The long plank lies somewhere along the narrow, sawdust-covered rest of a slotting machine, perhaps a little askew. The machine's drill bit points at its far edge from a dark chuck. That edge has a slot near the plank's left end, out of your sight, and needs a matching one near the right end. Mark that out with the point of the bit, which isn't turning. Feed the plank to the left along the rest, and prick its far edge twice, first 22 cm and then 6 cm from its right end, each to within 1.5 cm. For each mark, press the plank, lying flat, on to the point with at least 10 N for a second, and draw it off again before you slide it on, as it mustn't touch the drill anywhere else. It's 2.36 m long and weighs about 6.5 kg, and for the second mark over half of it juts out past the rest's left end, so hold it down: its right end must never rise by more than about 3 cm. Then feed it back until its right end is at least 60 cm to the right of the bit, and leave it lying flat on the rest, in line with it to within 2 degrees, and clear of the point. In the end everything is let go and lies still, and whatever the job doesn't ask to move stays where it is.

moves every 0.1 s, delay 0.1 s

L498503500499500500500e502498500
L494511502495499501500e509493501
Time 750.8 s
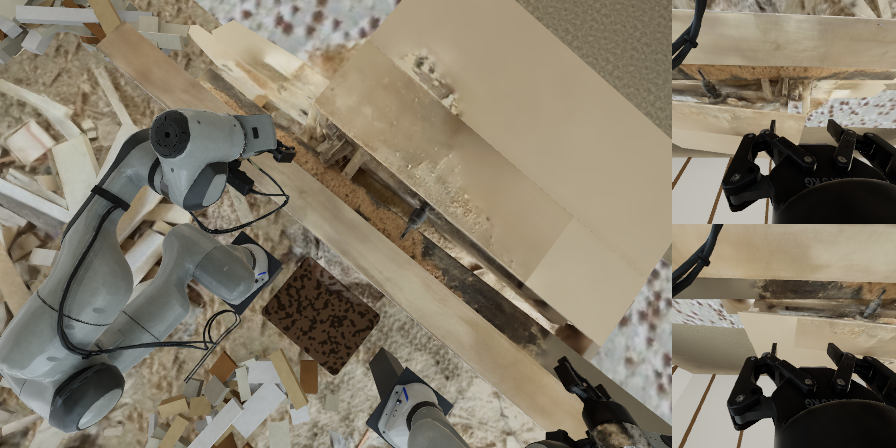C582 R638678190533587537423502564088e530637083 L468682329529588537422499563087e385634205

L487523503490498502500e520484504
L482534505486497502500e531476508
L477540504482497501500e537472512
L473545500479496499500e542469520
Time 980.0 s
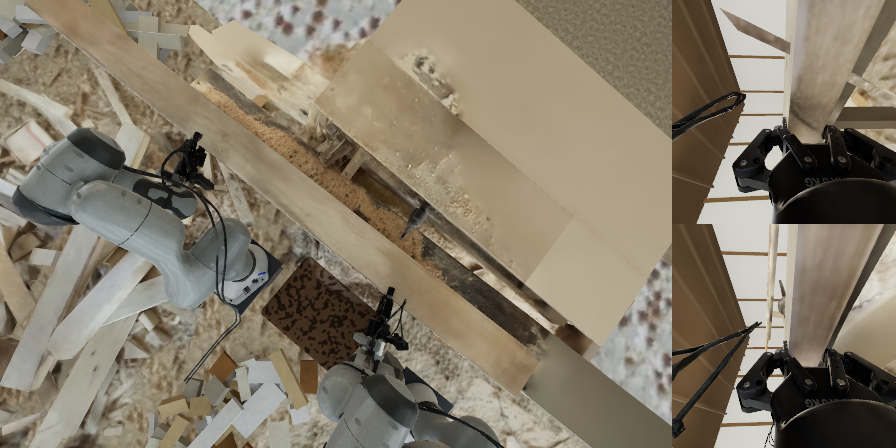C582 R551768230533503594500600497053e516647172 L376768373532504595500600495053e368647295

R507488495503500499490 L509485500505501499490
R507488496503500499490 L509485500505501499490
R507488496504500499490 L509485500505501499490
R508488496504500499490 L509485500504501499490
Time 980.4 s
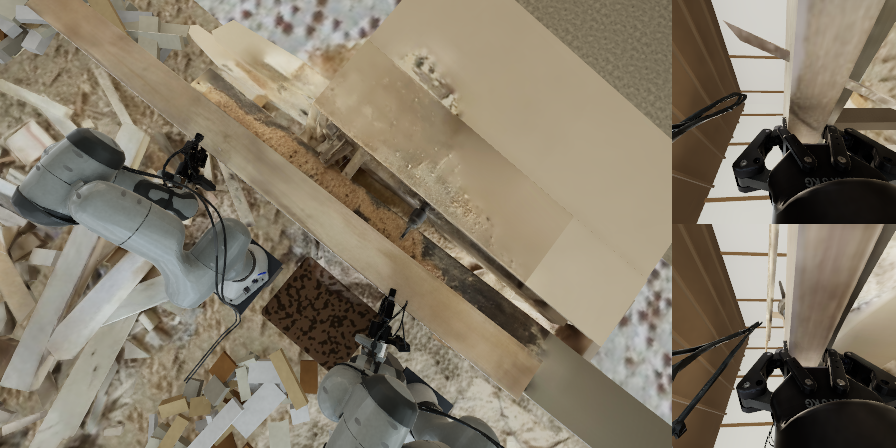C582 R553768229533503594500600497053e516647172 L377768372532504595500600496053e368646294

R508488495504500499490 L509485500504501500490
R508488495503500499490 L509485499504501500490
R507488495503500499490 L509485500505500499490
R507489495503501499490 L509486500505500499490
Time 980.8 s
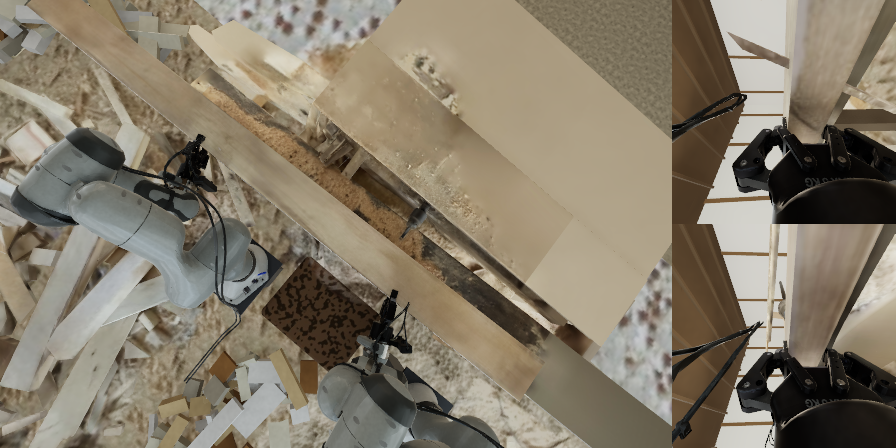C582 R554768227533502594500600497053e515648172 L379767371532505594500600495053e368646294

R507489496503501499490 L509486500505500499490
R507489496503500499490 L509486500505501499490
R508489496503500499490 L509485500505501499490
R504489498503500499490 L506485501505501499490
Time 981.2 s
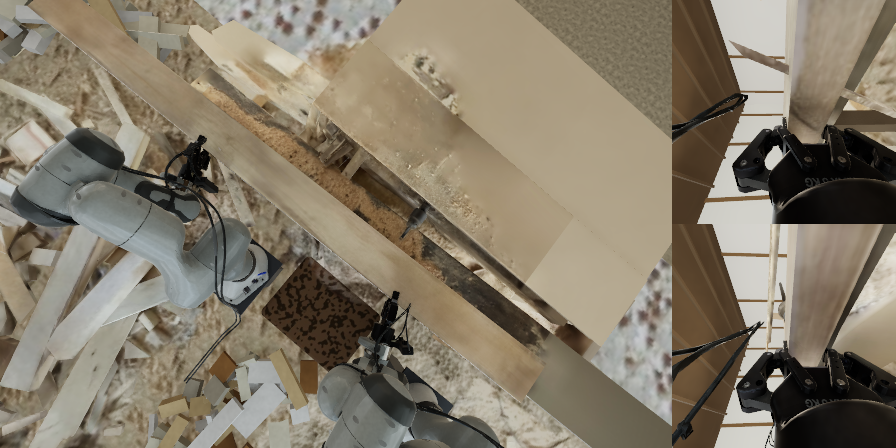C582 R555768226533503594500600497053e515648172 L380768370532504595500600495053e368646294

R500488500503500499490 L503485503505501499490
R499490501503500499490 L502488504505501499490
R499492501503500499490 L502491504505501499490
R498493501503500499490 L502494505505500499490
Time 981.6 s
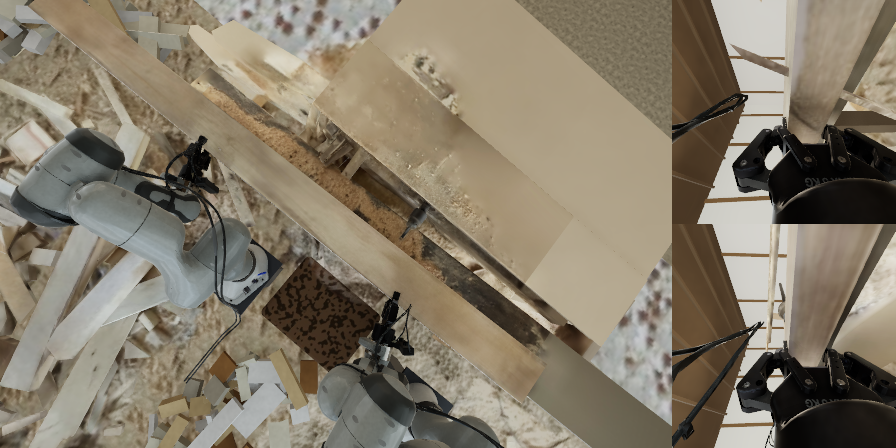C582 R556768226534502594500600497053e515648172 L380768370533504594500600496053e368646294

R498495502503500499490 L501497505504500500490
R498495502 L501498505503500500490
R498495502 L501498505503500500490
R498495502 L501498505503500500490
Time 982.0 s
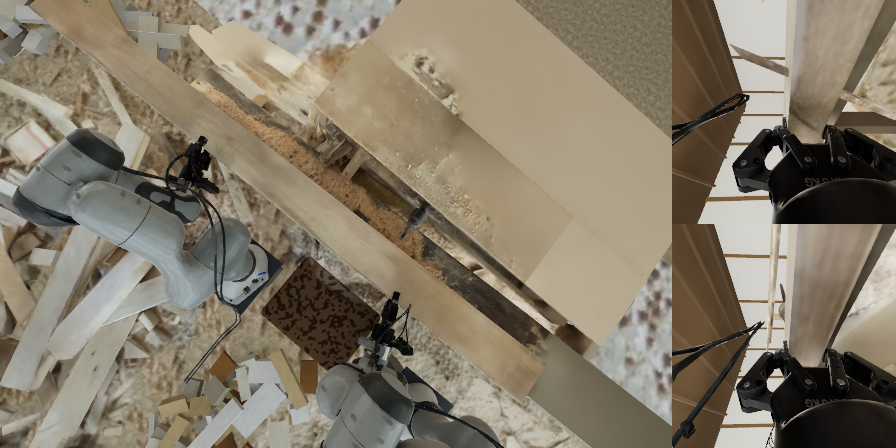C582 R556768226534501594501600498053e515649172 L380768370533503595501600497053e367647294

R498495502 L501498505
R498495502 L501498505
R498495502 L501498505
R498495502 L501498505
R498495502 L501498505
R498495502 L501498505
R498495502 L501498505
R498495502 L501498505
R498495502 L501498505
R498495502 L501498505
R498495502 L501498505
R498495502502499500527 L501498505502500501527
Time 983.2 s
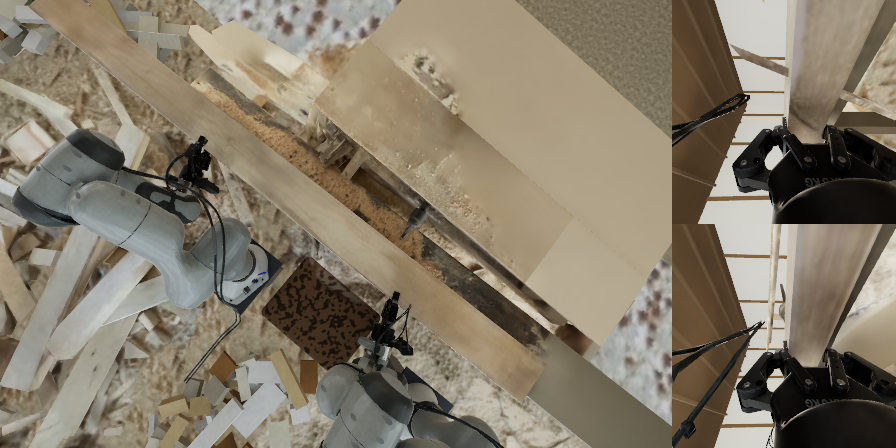C582 R556768226534501594501600498053e515649172 L380768370533502595501600497053e367648295

R498495502502499500527 L501498505502500501527
R498495502502499500527 L501498505502500501527
R499499500500500500519 L500498504502500500521
R502502498499500500510 L498497503502499500511
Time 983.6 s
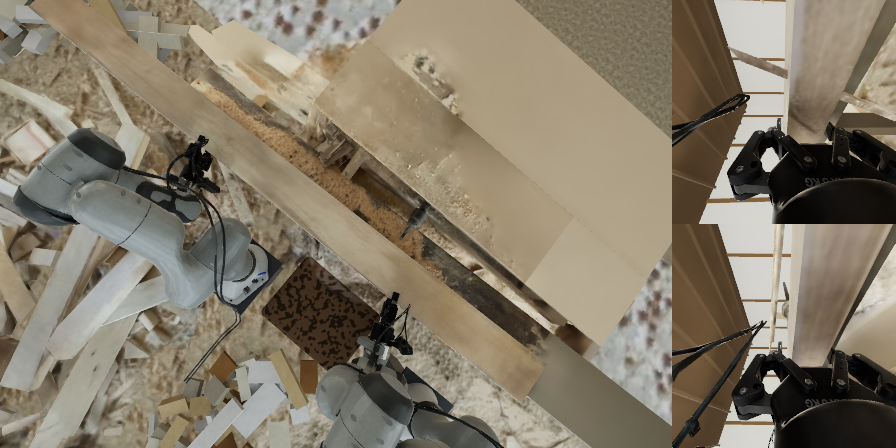C582 R554767227533500594501600500079e515649172 L381768371533502594500600498079e367648295

R502501499 L499498502
R502501499 L499497501
R502501499 L499497501
R502501499 L499497501
R502501499 L500497502
R501501499 L500497502
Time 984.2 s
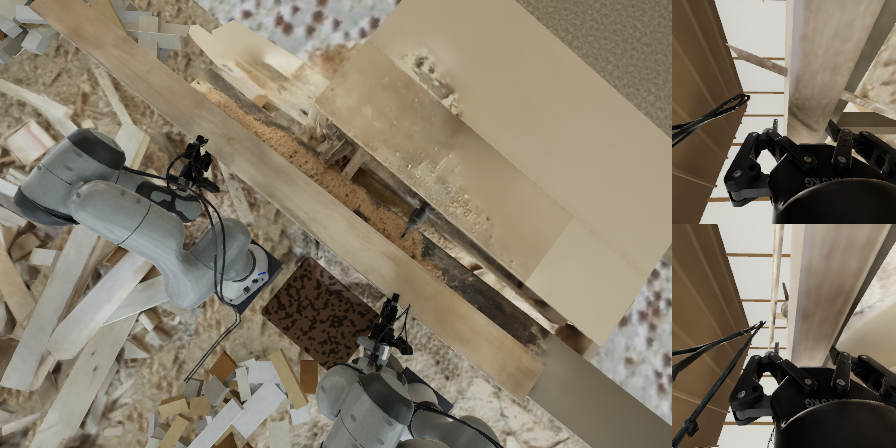C582 R555767227533499594501600500080e515649172 L380768371533502594501600498081e367648295

R501501499
hold
R493501488500500500508 L490499489501500500507
R484501477500500500508 L481499477501500500507
R485500479500500500506 L483499478501500500506
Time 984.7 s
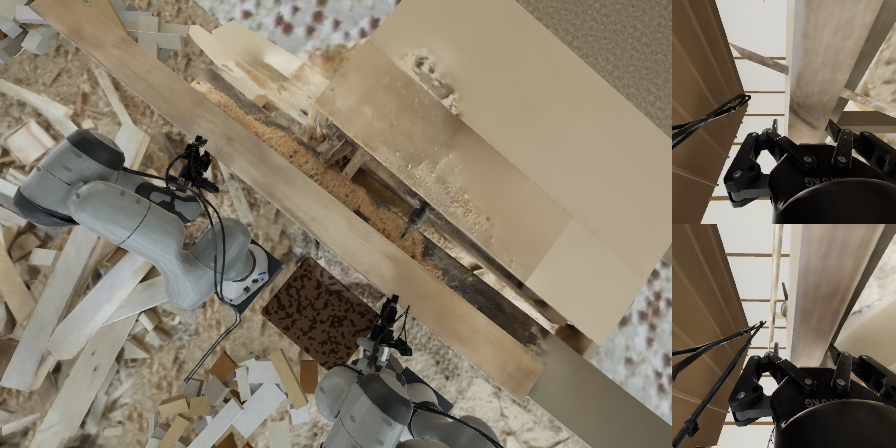C582 R552767223533500594501600500088e514649171 L377768367532501595500600499088e366648293

R485497481 L485495480
R488495482 L488495483
R484494479 L483493479
R487494482 L486493481
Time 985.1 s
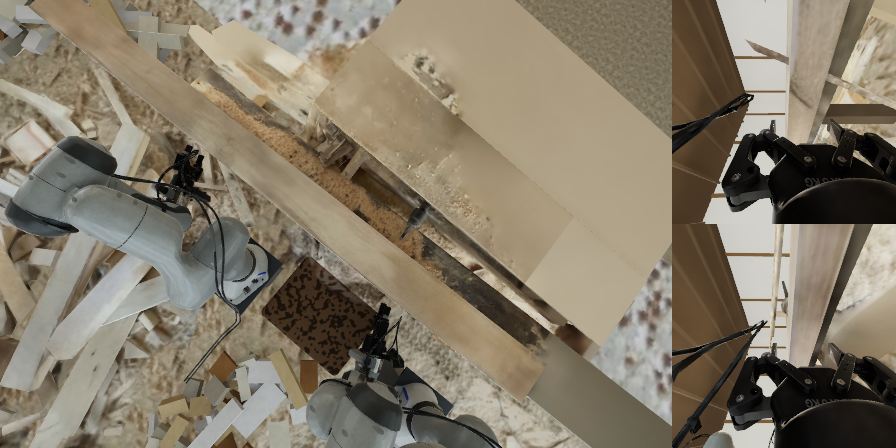C582 R545766215533500594501600500088e511647166 L370766359532501595500600499088e363647289

R495498491 L495496491
R492491488 L492490489
R486484482 L485483481
R488486484 L487485483
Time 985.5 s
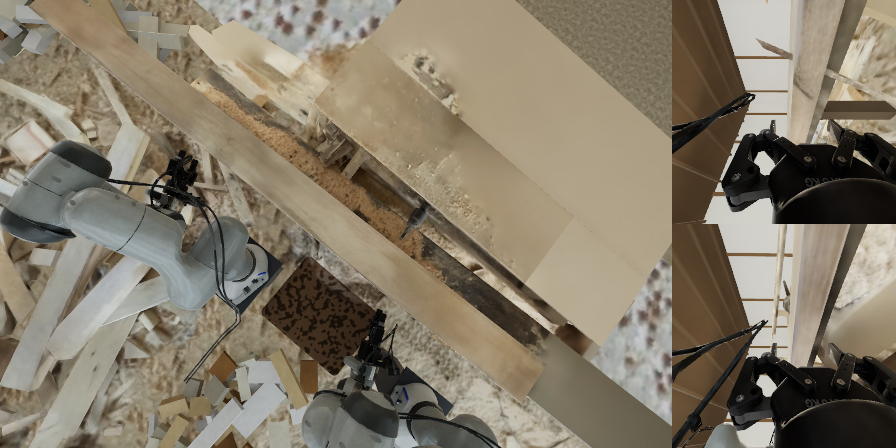C582 R540762210533500594501600500088e511645162 L365763353532501595500600499088e363646286

R497495493 L497494493
R505503501 L506502503
R502503502 L502501503
L498499499
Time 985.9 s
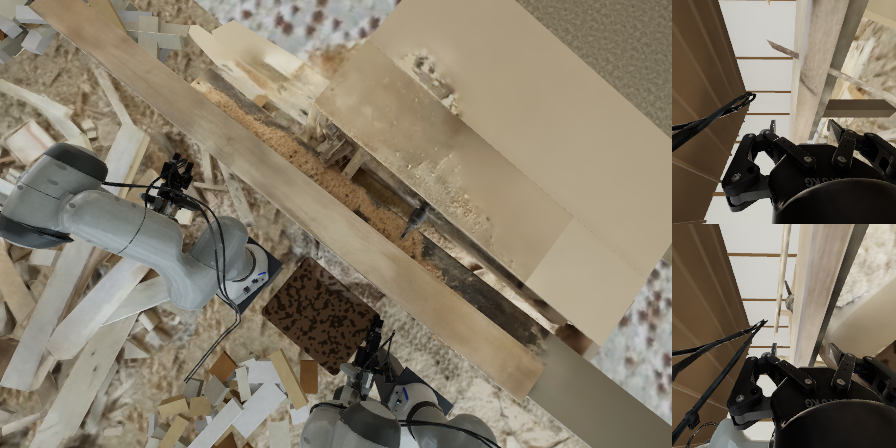C582 R540761208533500594501600500088e512642160 L365761352533500594500600499088e363644284

L497498498
L499498499
L500498499
L500498499
L500498499
L500498499
L500498499
hold
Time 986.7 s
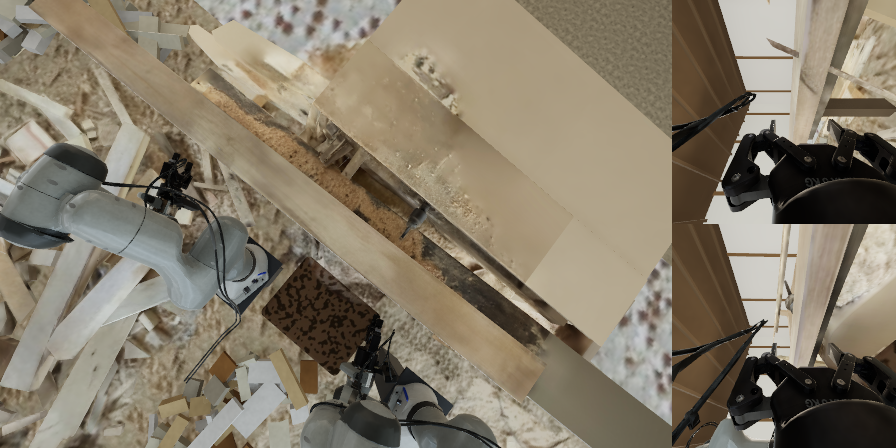C582 R540761208533500594501600500088e512643160 L364761352532500595500600500088e363643284

hold
hold
hold
hold
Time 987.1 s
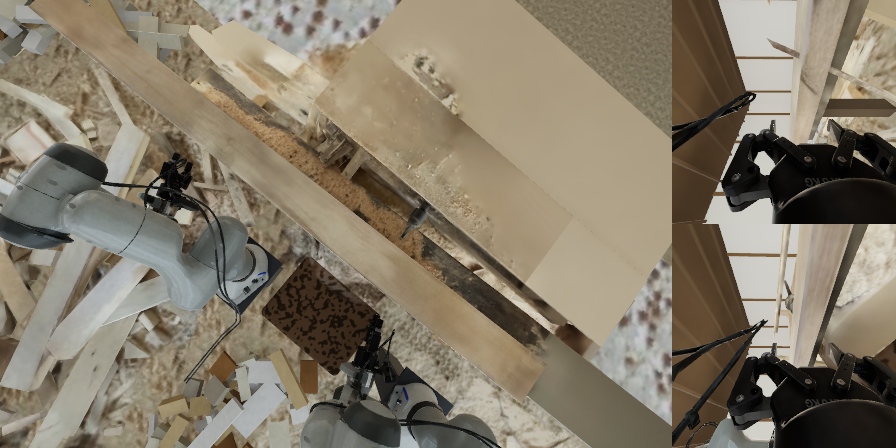C582 R540761208533500594501600500088e512643160 L364761352533500595500600499088e363643284

hold
hold
hold
hold
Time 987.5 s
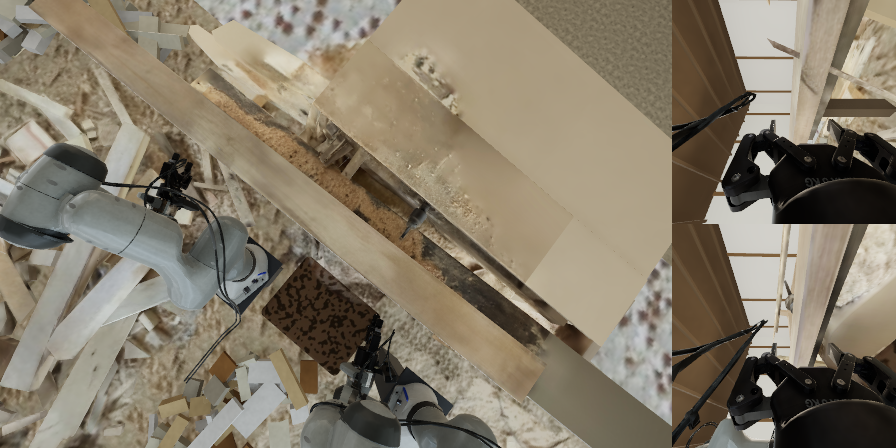C582 R540761208533500594501600500088e512643160 L364761352533500595500600500088e363643284

hold
hold
hold
hold
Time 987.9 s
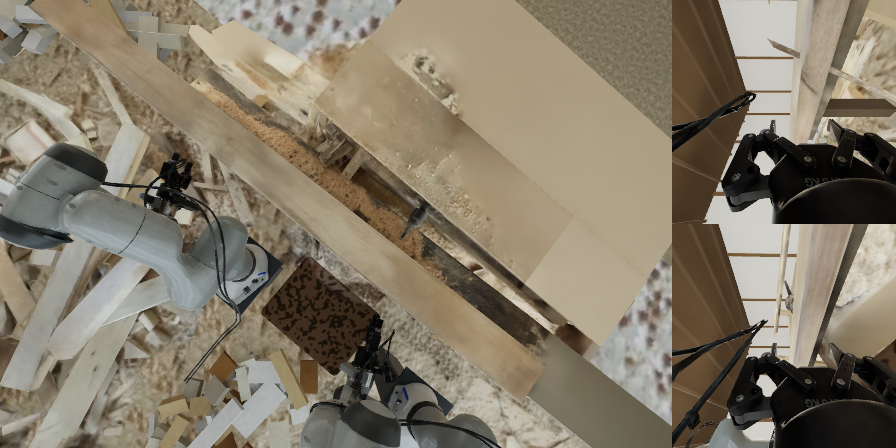C582 R540761208533500594501600500088e512643160 L364761352533500595500600500088e363643284

done
